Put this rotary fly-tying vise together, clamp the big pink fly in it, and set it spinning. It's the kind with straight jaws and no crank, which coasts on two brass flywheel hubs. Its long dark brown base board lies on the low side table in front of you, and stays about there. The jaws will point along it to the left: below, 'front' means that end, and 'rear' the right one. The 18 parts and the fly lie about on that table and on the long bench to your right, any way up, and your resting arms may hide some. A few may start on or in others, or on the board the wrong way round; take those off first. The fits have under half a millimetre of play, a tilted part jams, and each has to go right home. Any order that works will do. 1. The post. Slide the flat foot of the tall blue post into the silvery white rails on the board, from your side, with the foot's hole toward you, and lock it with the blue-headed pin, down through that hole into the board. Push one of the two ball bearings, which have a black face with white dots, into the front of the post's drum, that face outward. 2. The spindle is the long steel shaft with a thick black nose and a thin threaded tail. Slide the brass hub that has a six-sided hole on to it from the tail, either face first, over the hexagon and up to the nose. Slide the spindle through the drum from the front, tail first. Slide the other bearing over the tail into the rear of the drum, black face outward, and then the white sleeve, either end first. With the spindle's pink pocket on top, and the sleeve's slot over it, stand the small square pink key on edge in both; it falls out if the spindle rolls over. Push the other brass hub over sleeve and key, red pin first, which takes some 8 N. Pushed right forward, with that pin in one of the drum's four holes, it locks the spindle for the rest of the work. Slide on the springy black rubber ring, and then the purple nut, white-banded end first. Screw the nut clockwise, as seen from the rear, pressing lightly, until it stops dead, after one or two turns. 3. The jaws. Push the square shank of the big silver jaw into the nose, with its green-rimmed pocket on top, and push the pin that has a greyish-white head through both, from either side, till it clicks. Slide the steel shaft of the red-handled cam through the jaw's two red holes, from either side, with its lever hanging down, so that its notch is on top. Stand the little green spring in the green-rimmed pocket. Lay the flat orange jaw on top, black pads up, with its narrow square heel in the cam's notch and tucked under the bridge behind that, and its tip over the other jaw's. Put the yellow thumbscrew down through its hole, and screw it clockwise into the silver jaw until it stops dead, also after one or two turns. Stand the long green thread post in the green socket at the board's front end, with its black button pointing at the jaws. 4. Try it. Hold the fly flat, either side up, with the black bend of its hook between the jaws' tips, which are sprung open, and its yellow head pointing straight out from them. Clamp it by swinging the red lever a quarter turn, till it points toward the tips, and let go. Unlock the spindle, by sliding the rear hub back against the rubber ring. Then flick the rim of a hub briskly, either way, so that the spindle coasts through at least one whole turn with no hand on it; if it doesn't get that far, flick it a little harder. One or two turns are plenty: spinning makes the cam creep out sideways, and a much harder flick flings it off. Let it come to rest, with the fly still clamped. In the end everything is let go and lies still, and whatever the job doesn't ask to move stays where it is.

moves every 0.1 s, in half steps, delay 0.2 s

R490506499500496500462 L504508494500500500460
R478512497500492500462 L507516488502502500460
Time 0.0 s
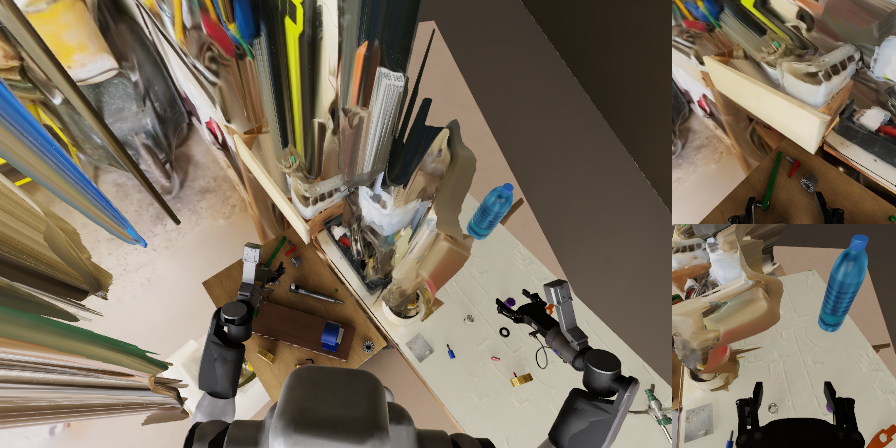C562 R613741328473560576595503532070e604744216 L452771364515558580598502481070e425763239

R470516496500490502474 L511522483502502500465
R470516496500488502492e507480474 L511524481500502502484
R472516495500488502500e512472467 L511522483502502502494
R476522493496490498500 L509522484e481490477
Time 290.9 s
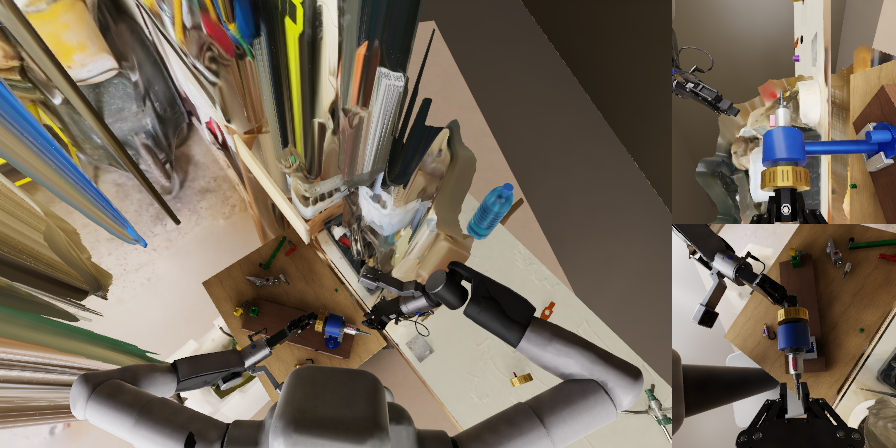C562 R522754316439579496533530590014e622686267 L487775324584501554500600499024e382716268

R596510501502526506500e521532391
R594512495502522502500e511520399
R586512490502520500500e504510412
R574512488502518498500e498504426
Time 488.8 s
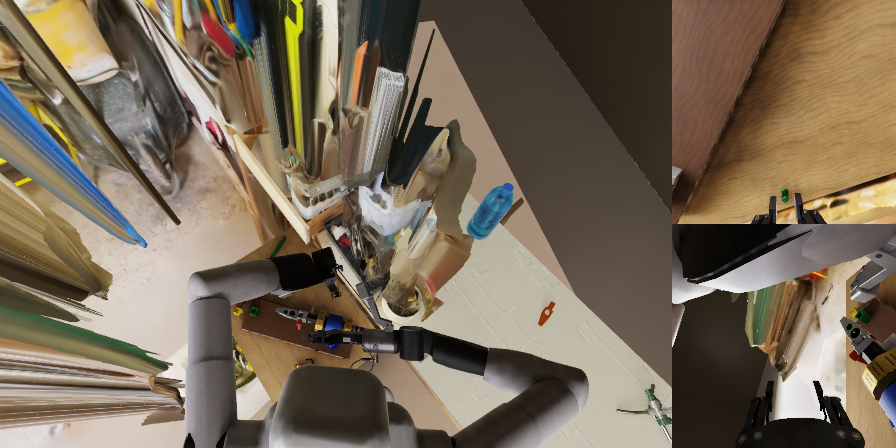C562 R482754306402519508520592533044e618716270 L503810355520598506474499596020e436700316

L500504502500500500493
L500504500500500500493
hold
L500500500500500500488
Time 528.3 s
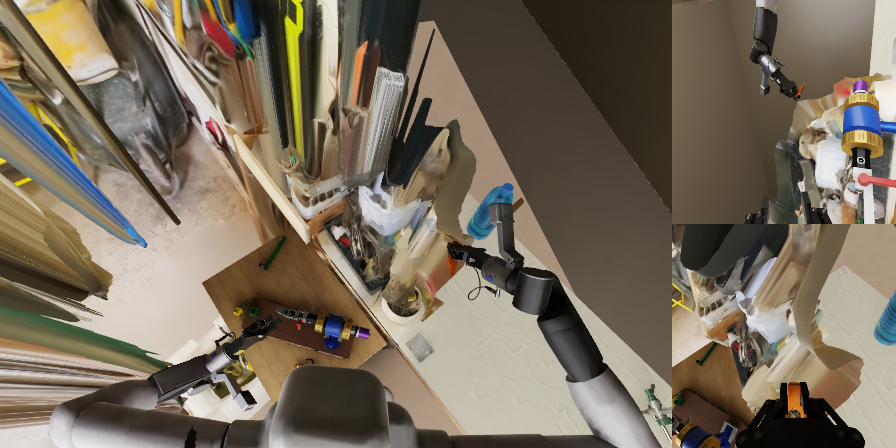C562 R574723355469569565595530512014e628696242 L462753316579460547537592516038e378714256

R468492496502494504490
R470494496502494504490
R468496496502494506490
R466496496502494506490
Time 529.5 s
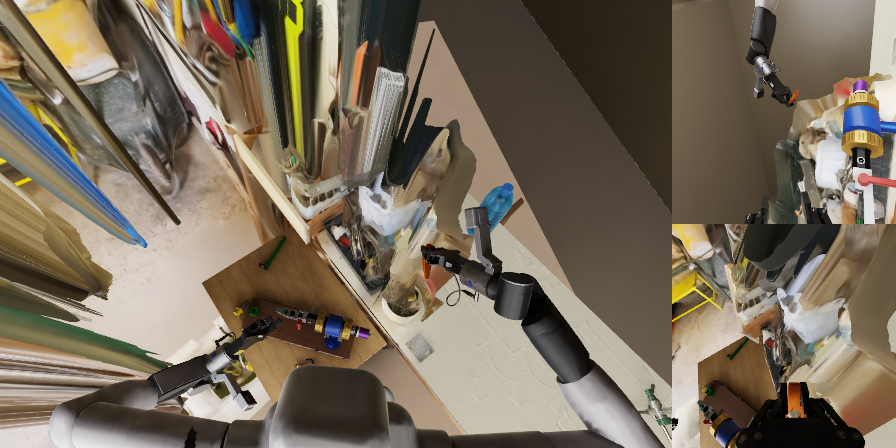C562 R556720352456563564590538523014e628696245 L462753316579460547537592516038e378714256

R466502494498494506490
R464502494498494508490
R466502494500494508490
R466504492498494506490
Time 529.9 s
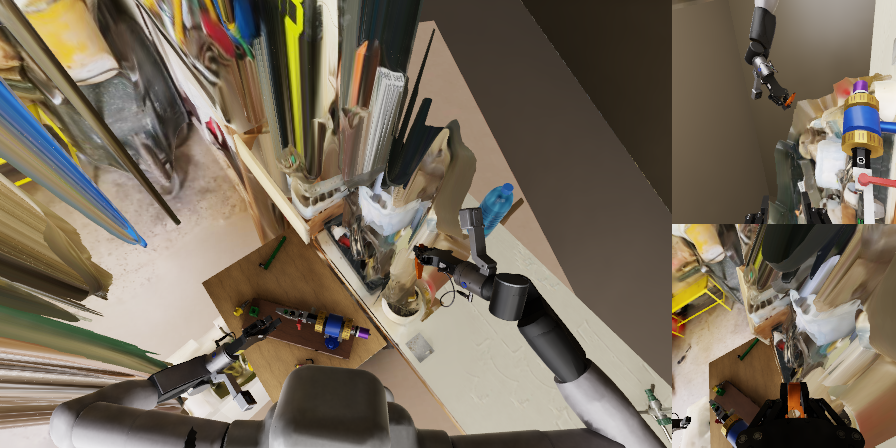C562 R551719352452561563587541526014e628695246 L462753316579460547537592516038e378714256

R470506492498494506490
R468506494498494506490
R470508494498496506490
R466508492498496508490
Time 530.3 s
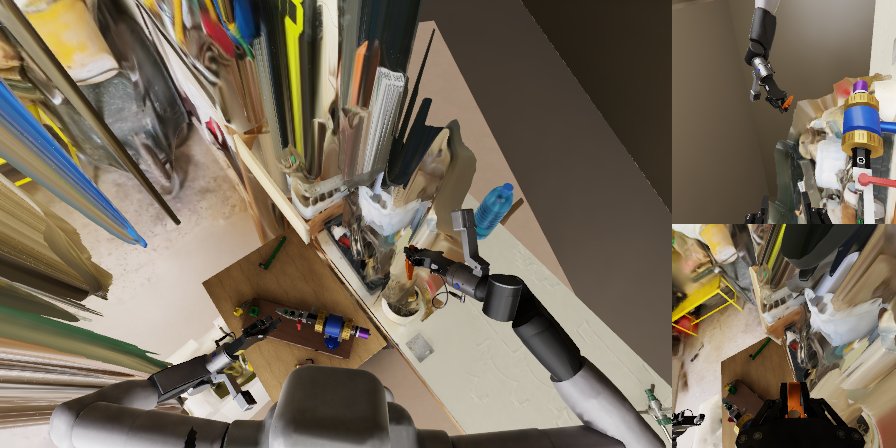C562 R545718351447558562584545529014e628696247 L462753316579460547537592516038e378714256

R466508492497494510490
R466508492496494508490
R468508494496496508490
R466508492496494508490
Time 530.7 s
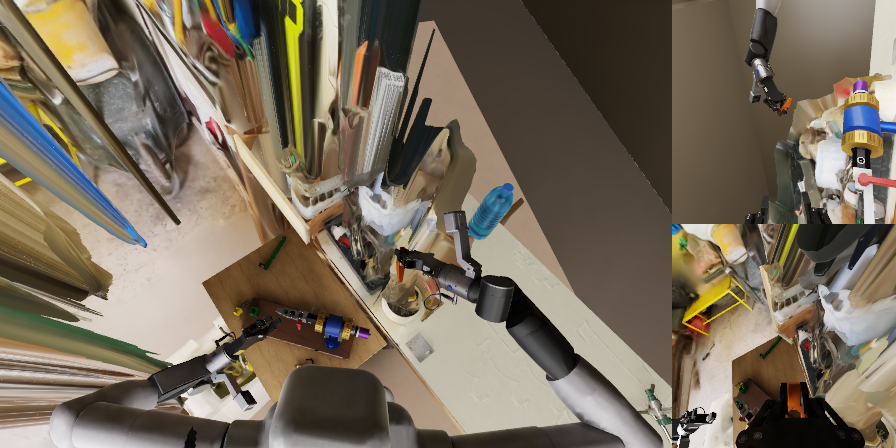C562 R539719350443556560581550531014e628696249 L462753316579460547537592516038e378714256

R470508492496494508490
R470508494496496508490
R468510492496496508490
R465510490494494508490
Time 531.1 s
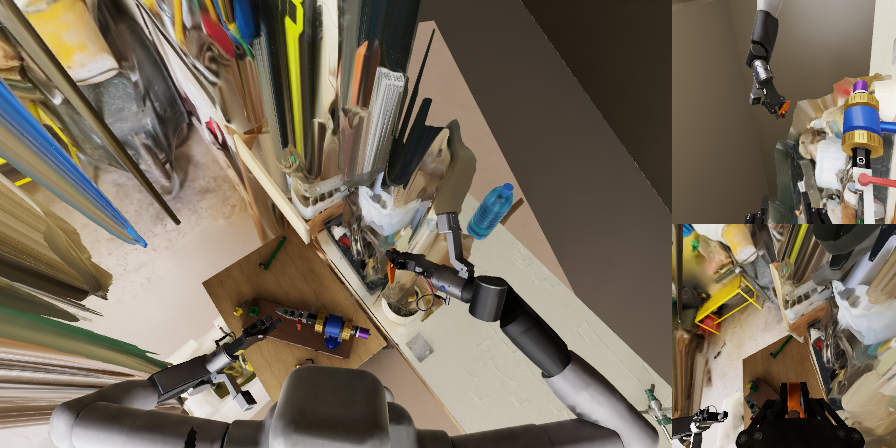C562 R534719349438553558577554533014e627697251 L462753316579460547537592516038e378714256

R466510492494496508490
R466510494497496510490
R466512492494494508490
R468512492494496508490
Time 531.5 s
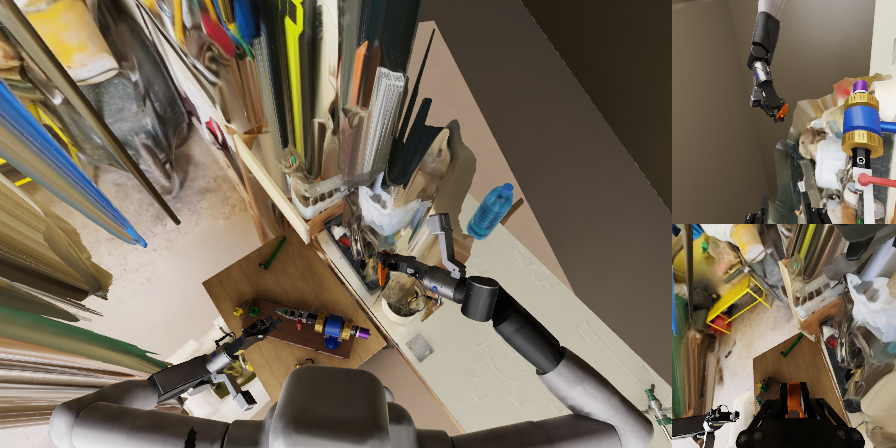C562 R527720348434551555573559534014e627698254 L462753316579460547537592516038e378714256

R472510493496496508490
R472512491494496508490
R470514494494496508490
R468514492494496508490
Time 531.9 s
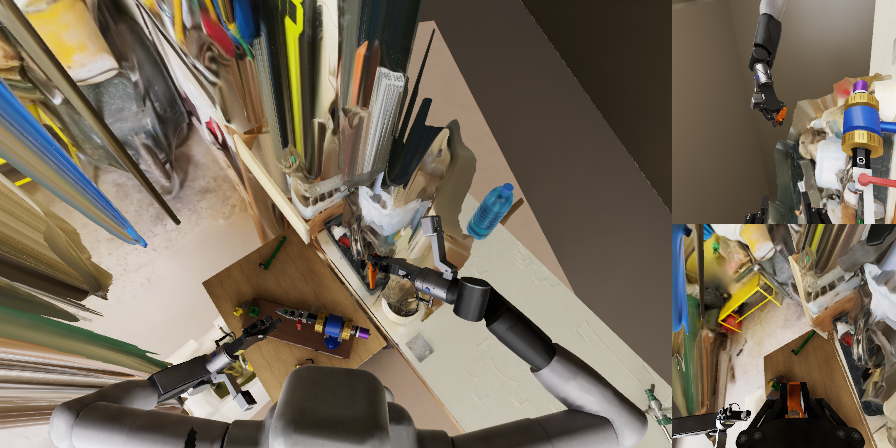C562 R522721346429548552569564534014e626699256 L462753316579460547537592516038e378714256

R470516492492496508490
R468514492492496508490
R470514494494496508490
R468514494494496508490
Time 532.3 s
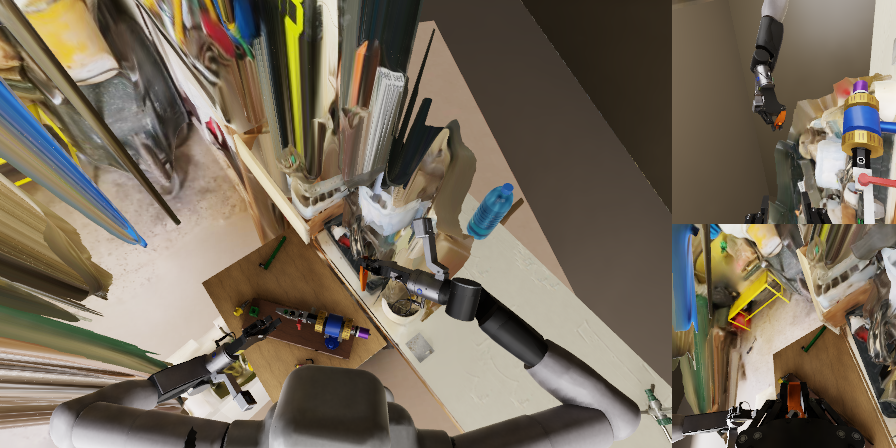C562 R516723345426546549564569533014e625701259 L462753316579460547537592516038e378714256

R474514493494496506490
R472514491494496506490
R472514491492498506490
R469516490492496506490
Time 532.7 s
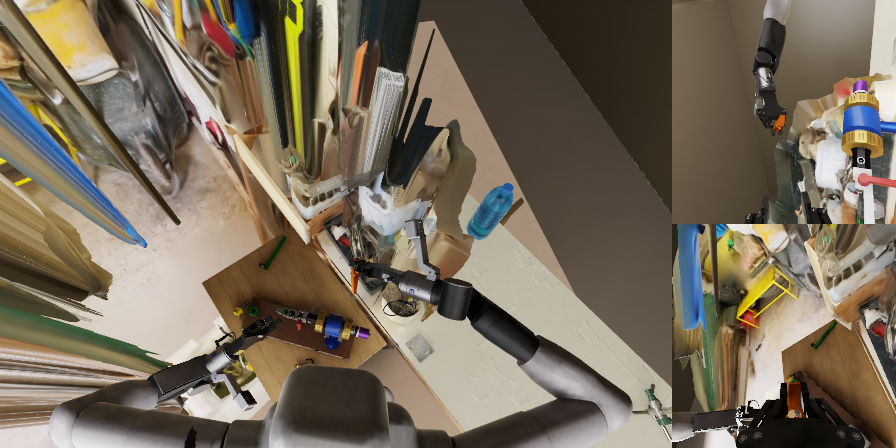C562 R511725344422544546560573533014e624702262 L462753316579460547537592516038e378714256

R471518489492496506490e491524516
R472518491492498506490e489526517
R472516491492498506490
R471516489494496506490
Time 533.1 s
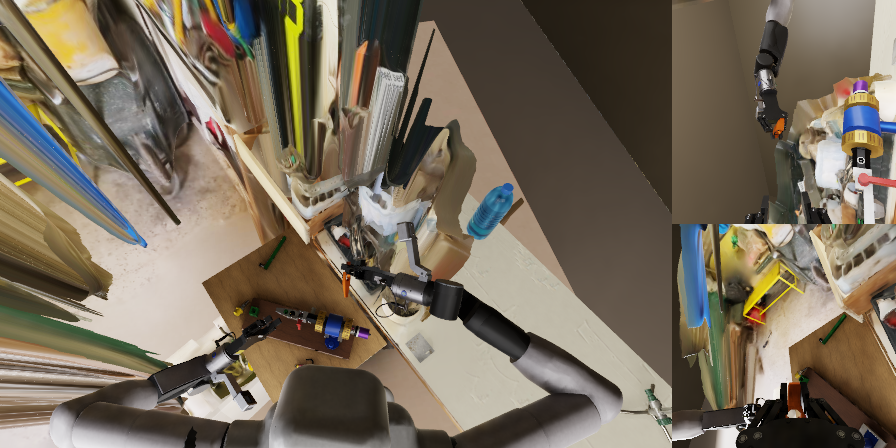C562 R505728343420542542557577531014e623705265 L462753316579460547537592516038e378714256

R474514491494496504490
R474516491494498504490
R474516491494498506490
R471520487492496504490
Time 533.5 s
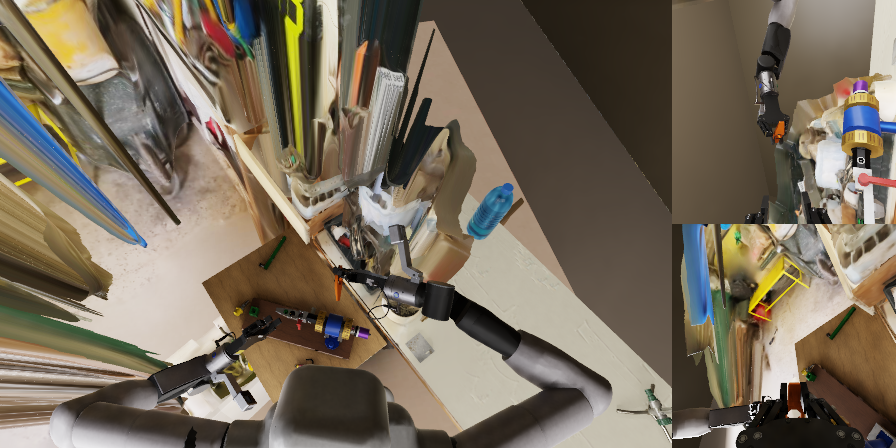C562 R501730341418541540554579529014e621708268 L462753316579460547537592516038e378714256

R471518487492496504490
R471516487492496504490e485532513
R471518489492496504490e485534511
R471516489492498506490
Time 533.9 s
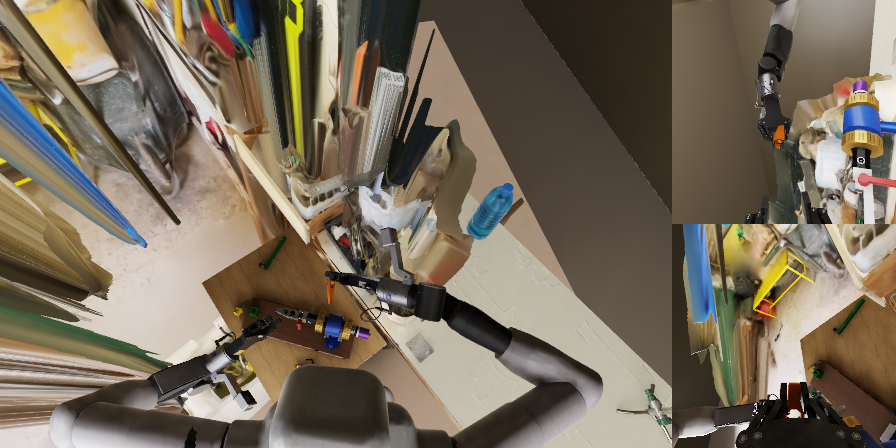C562 R496733340416540536551582527014e619711271 L462753316579460547537592516038e378714256

R475516489494498506490
R475516489494496504490
R473518489492496504490
R471518487492498504490
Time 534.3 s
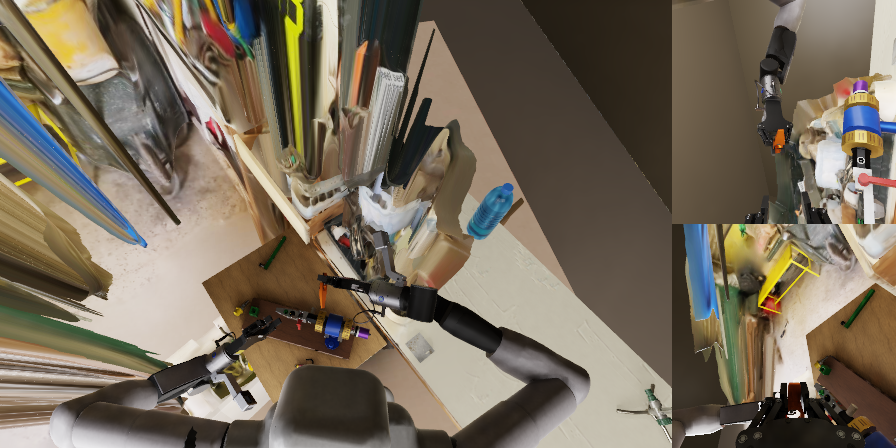C562 R491735338414538533547584525014e616715273 L462753316579460547537592516038e378714256

R471518487492498504490e482534507
R471518487494496504490e480536507
R471516487494496506490
R473516487492496504490
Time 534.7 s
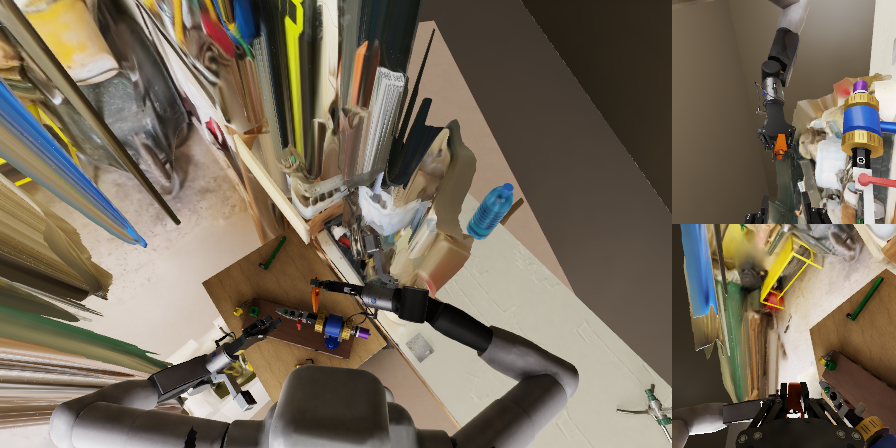C562 R486738336413538530545586522014e614719275 L462753316579460547537592516038e378714256

R475516489492498504490
R476514491494498504490
R477514489494498504490e482530501
R480512491494498504490e482532499
